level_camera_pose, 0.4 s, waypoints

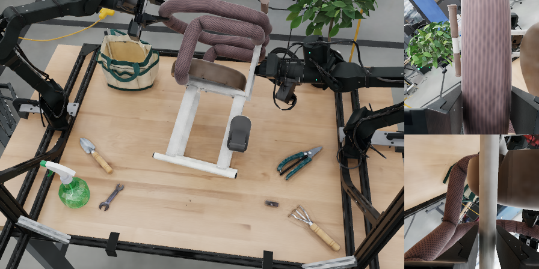R 125 838 845, -92 25 31, -38 -79 -48, 14. L -117 714 956, 97 18 -18, -25 55 -80, 31. Camera 1055, -2 80 60, 100 3 0
R531710461408525531462421452014 L471679489597518482475555420031

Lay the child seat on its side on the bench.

R534723473407526524467410472000 L474694506596518479474535410000
